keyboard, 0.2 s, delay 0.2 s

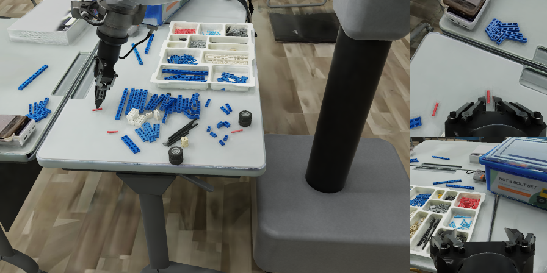R 121 446 1263, -79 60 -14, -17 1 99, 88. L -262 549 782, -32 94 -11, -33 0 94, 12. Camera 568, 0 64 77, 100 0 0

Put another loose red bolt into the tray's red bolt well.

L> f4 w1
